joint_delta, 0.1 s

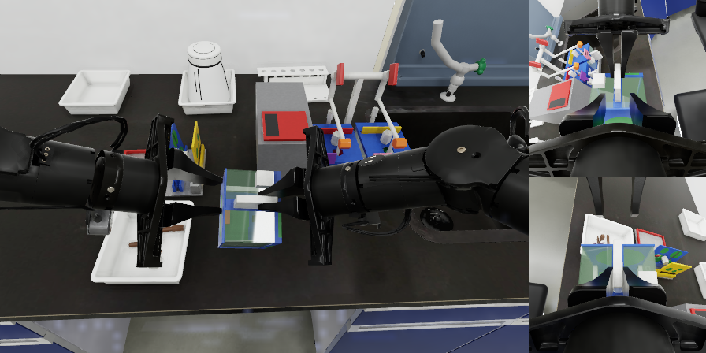R joints 31 75 -52 58 40 73, 244 -23 277, 27 78 -57, 91 -1 42, 10. L joints -27 69 -54 -51 46 -78, 230 51 307, 26 -78 -57, -90 1 -43, 31. Camera 2 -3 604, 66 -3 -75, -2 -100 3

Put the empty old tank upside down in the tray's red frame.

R500500500500500500490 L461538509486453510501
